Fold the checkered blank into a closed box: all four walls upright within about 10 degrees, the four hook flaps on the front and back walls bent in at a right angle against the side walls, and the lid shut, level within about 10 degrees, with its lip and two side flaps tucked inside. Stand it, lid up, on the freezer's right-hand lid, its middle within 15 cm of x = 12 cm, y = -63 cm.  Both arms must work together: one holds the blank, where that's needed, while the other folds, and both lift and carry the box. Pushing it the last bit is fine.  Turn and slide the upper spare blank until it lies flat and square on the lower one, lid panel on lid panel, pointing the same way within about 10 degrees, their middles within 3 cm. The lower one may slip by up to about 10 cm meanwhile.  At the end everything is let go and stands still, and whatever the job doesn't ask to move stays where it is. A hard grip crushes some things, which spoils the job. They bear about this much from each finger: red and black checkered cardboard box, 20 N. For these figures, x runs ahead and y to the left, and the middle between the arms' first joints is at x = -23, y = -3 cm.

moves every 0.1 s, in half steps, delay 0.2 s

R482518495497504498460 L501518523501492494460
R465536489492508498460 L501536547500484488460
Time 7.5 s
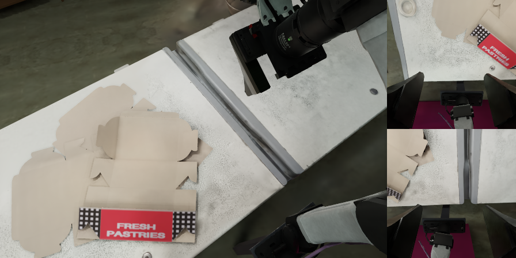C562 R534597327474589537584502555087 L418594254473586543585500553087

R449552485489512496472 L500552569501478482472
R461538492492512498495 L498544561502480485495
R463536496495516497500 L495544562503474486500
R460542498493518496500 L499542564505472487500
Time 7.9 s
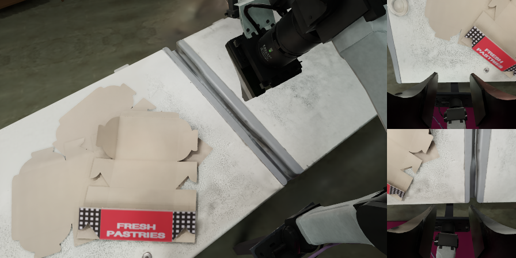C562 R528603324476592532584503555044 L419600260477588541582495557045

R449556492489520496500 L502548574504470484500
R459544495490516497500 L500542562503474486500
R463546497490518497500 L497544563503472486500
R458546497493520496500 L501544564504472484500
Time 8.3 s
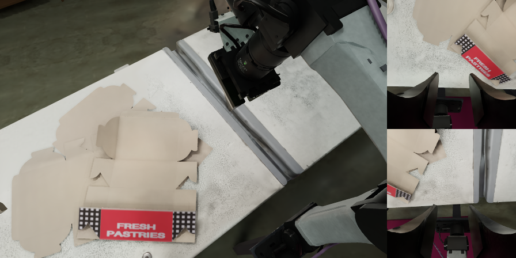C562 R521610322479594529586503551043 L420607269480590539576489565044

R449556490490520494500 L502552574504470481500
R460546494491516495500 L503544561502476485500
R462546495491518495500 L502544563502474485500
R460548494491518495500 L504542566503472486500
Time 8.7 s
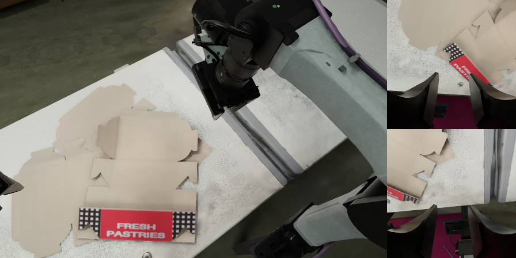C562 R514617321483595525589504546043 L420614279483591537567483573044

R450558486488518493500 L503546577504470484500
R461550487490516494500 L501534564505476487500
R463550488490516494500 L499530568505474487500
R462548490490518494500 L501528572508474486500
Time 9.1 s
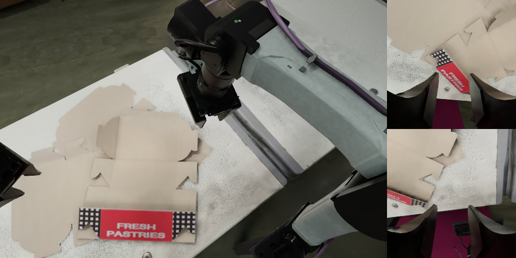C562 R507624319486597521591504541043 L421623288487593533557480580044

R452558487488518493500 L503536584507472483500
R463550488488514493500 L506534567506478485500
R462548486490516494500 L508536568504476484500
R460548485490516494500 L508534571505474482500
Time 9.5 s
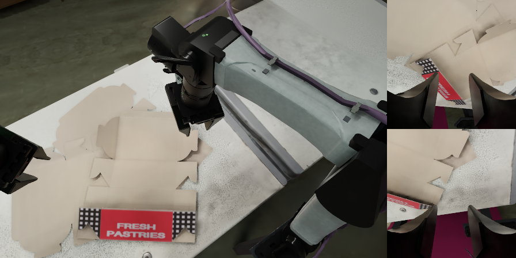C562 R500631317489598516593504535043 L420629297488594532546476585044

R451556482486518492500 L510540585507472479500
R460548485488514493500 L512534569505478482500
R459544486490516494500 L516538566505478480500
R452536487490516497500 L517536569505476478500
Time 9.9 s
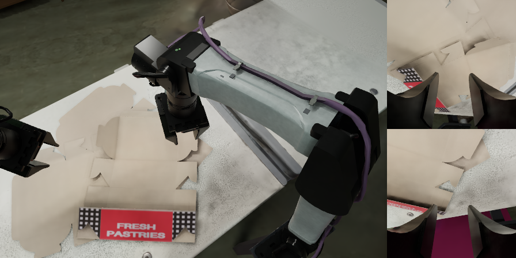C562 R494639315494599511595502530043 L419636307490594532535473590044

R444540485488516498500 L515538579507474479500
R453536485489512499500 L517536564505478480500
R461534483489512499500 L519534556502480480500
R466524483489512499500 L517526551504482481500
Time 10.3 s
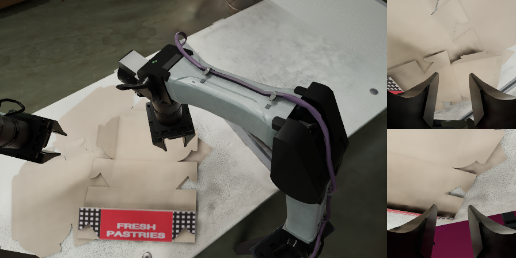C562 R487647314497600508597501525043 L419643316493595532523470593044

R465522485489512499500 L518522546503484483500
R468522484489510499500 L522524535501486482500
R476518482489508499500 L521524528498490483500
R479514484489506499500 L522522522497492485500
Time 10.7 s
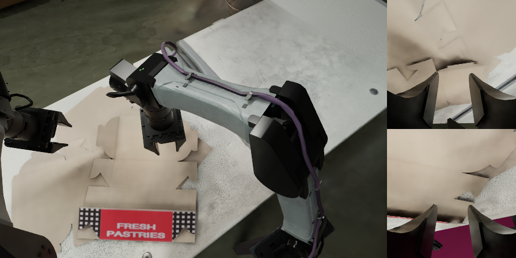C562 R482651314498600506598500520043 L419647324495594534514467593044

R481512485491506500500 L522518517497492485500
R483512486491506500500 L524518511494492485500
R484512484490506497500 L524520511494494485500
R484512484490506497500 L524520511494494485500
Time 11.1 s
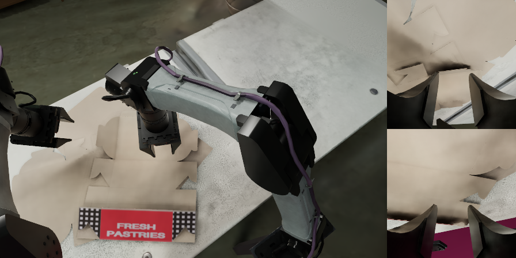C562 R480654313499600504598501518043 L418649328496594535509465593044

R486510483490504497500 L525520505494496485500
R494506483490504497500 L525518500493496487500
R497502485492502498500 L524512498495498488500
R499500486492502498500 L524512498494498490500
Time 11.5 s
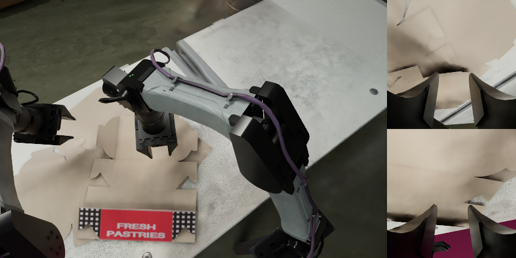C562 R478655313499600503599501517043 L418650330497593536506465593044

R499502486492502498500 L523512497494500490500
R499502486492502498500 L523512497494500490500
R501502487493502496500 L521512496494500490500
R502502488496500495500 L514508496495500493500
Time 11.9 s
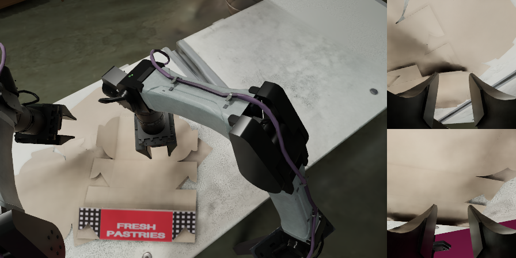C562 R477655312498600502599502516043 L420651330499594535505465594044

R506500490496500495500 L506502497
R509498491
R509498496
R507500499
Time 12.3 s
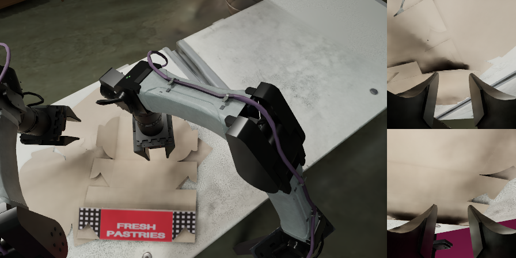C562 R476656311499600501599501516043 L422652330502594533504467594044

R504500500
hold
hold
hold
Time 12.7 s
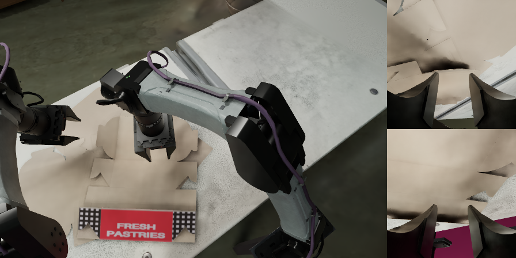C562 R477655311500600499599500516043 L422652330502594533504467594044

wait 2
R499524502 L501532503
R500548500 L503560506502498501500
R500552500 L506564506
R496568503 L505558516505496503500
R489572508 L499544534514496508500
R488562509504498505500 L499536531514496508500
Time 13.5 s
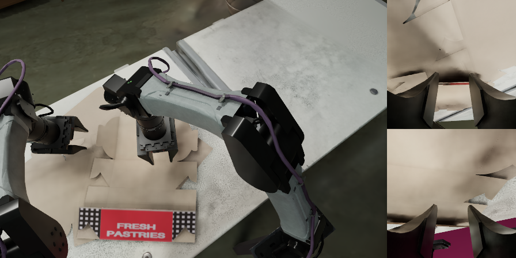C562 R479660310502600498599498516043 L423663328505596527502473596044

R488552509503498506500 L503522523510498506500
R487540511505500507500 L505502519510498508500
R489536508505498507500 L507494516508498507500
R490538506504498505500 L514494508506498506500
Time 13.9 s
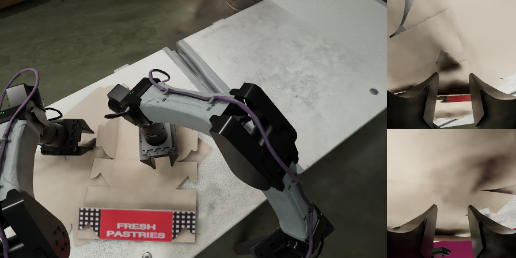C562 R479668310502600498599498516043 L425669330504595530501470595044

R493532505 L517472507506498506500
R494526506 L522454505506498506500
R495518504 L531444506505500507500
R495516504 L535432503505500507500
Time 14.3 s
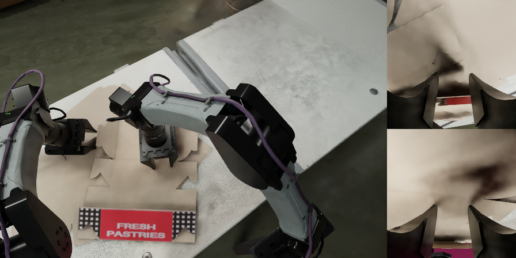C562 R478671310501600498599499516043 L427670331504595531501469595044

R498514503 L534424496505498507500
R498514503 L534422489507496508500
R498512503 L535430483505496507500
R498510503 L539442480505496507500
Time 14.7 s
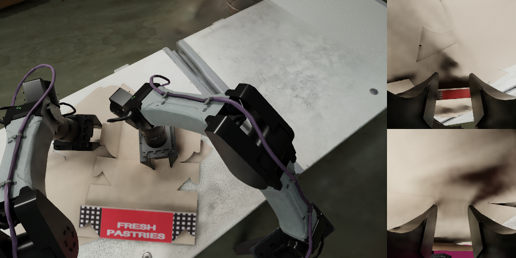C562 R478671310501600499599499516043 L433667333505595532502468595044

R499510502 L536454486505496507500
R502510501 L532462488505496507500
R502510501 L523462499510496508500
R502510501 L516460504511496509500
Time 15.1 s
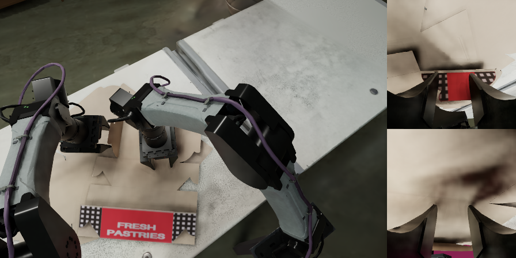C562 R478672310501600499599499516043 L441664329506596529502471596044

R502510501 L510458508513496510500
R502510501 L507456508513496510500
R502510501 L473460499513496510500
R502510501 L441462487511498509500
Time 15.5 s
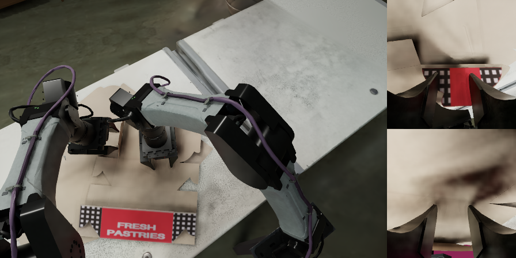C562 R478672310501600499599499516043 L445664328506596528502472596044

R502510501 L428464485511498509500
R502510501 L439468457498498508500
R502510501 L461474430483502509500
R502510501 L486476426479504509500
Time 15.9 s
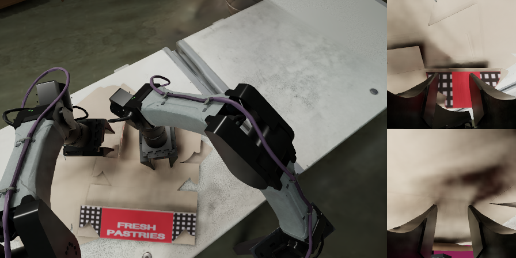C562 R478672310501600499599499516043 L440664327504596528500472596044

R502508501 L496478408470506508500
R502508501 L495480399465506510500
R502508501 L492478404467506509500
R502510501 L502484398467504509500
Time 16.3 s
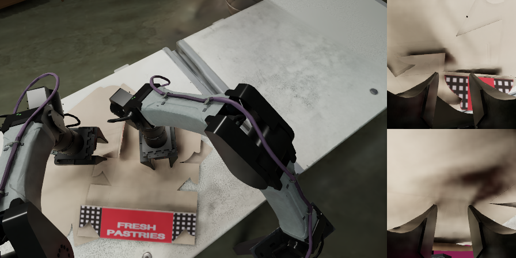C562 R478672310501600499599499516043 L438666319504598518499482598044

R502510501 L512488392470504508500
R502508501 L514486400473504508500
R502510501 L521488409479504509500
R502508501 L529494415483504509500
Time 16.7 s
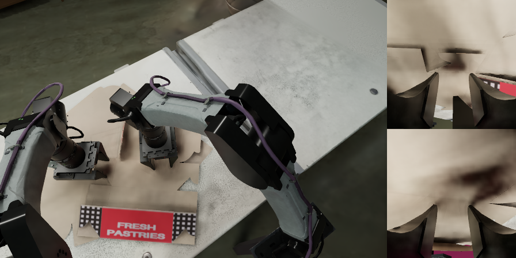C562 R478672310501600499599499516043 L440669306504600502500498600044

R502510501 L534496418486504508500
R502510501 L521482438495504509500
R502508501 L503468454503500511500
R502508501 L494452453505500512500
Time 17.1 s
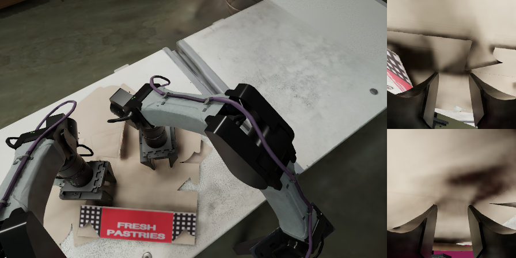C562 R478672310501600499599499516043 L446671293505599490502510599044

R502508501 L489438455506500510500
R502508501 L485432448506500510500
R502508501 L489436434501500510500
R502508501 L489446414496500507500
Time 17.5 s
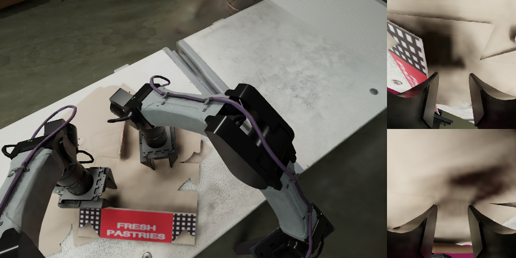C562 R478672310501600499599500516043 L447667288504600492502508600044

R502510501 L488456399493500505500
R502508501 L488470395490502506500
R502508501 L491480394488504505500
R502508501 L492486408491506504500
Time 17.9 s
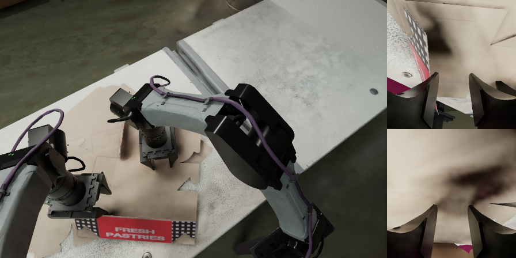C562 R478672310501600499599500516043 L447659281503600496500504600043

R502508501 L491488422493506505500
R502508501 L490490440494506506500
R502508501 L491490454494506506500
R502508501 L469496482485506506500
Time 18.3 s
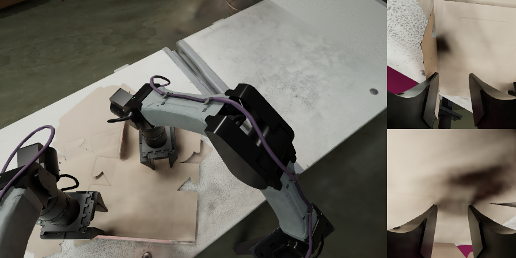C562 R478672310501600499599500516043 L447659271503600493500507600043

R502508501 L447502505474504506500
R502508501 L439504514469504506500
R502508501 L428516494474504506500
R502508501 L424516460477506503500
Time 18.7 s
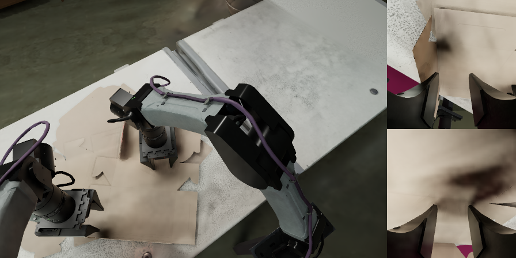C562 R478672310501600499599500516043 L442659275502599490500510599043

R502508501 L424512448482504504500
R502508501 L444508441486506504500
R502508501 L469504432489508503500
R502508501 L487500438490510501500
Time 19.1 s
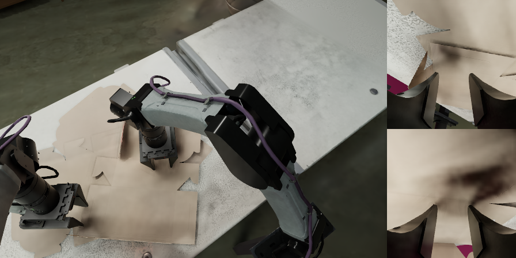C562 R478672310501600499599500516043 L431663275502599484498516599043

R502508501 L492496445494508503500
R502508501 L487484465498508508500
R502508501 L490482474500506509500
R502508501 L478478506510506508500
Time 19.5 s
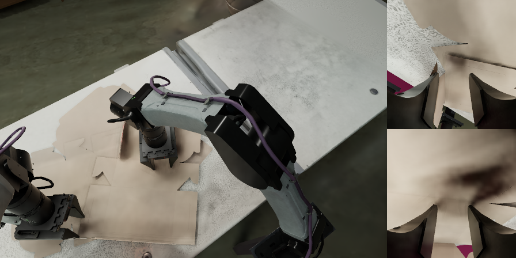C562 R478672310501600499599500516043 L430665269504598480500520598043

R502508501 L471478536518506508500
R502508501 L462474564526504507500
R502508501 L466480557524504506500
R502508501 L472494558520504502500
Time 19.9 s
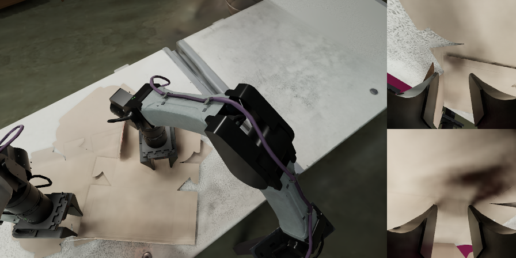C562 R478672310501600499599500516043 L428664272502599484501516599043

R502508501 L479508557515504497500
R502508501 L478510568515504497500
R502508501 L483506555514504499500
R502508501 L491506545509502500500
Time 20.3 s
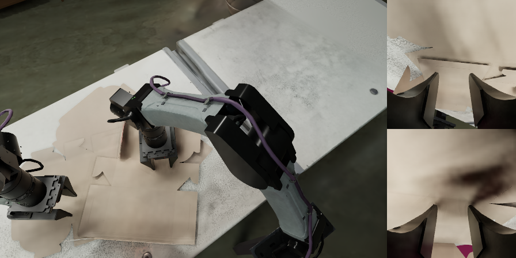C562 R478672310501600499599500516043 L424662283500600495501505600043

R502508501 L496508537
R502508501 L498512536
R502508501 L505514528
R502508501 L504510521
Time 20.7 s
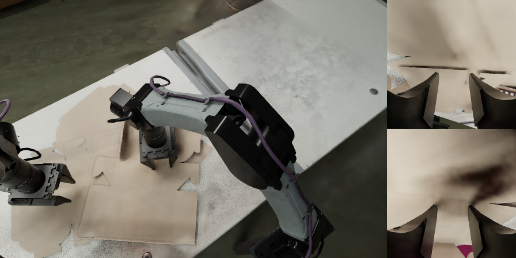C562 R478672310501600499599500516043 L421664291500600500501500600043

R502508501 L503506515
R502508501 L504504514
R502508501 L506506510
R502508501 L509508509
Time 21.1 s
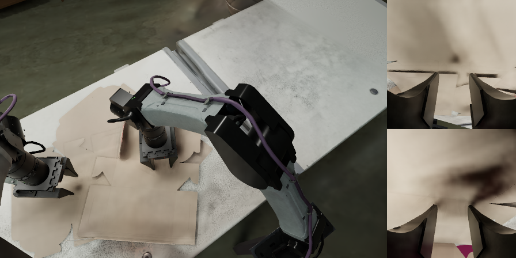C562 R478672310501600499599500516043 L421666296499600501502499600043

R502508501 L509508505
R502508501 L508504498
R502508501 L509500491
R502508501 L509500489495500497500
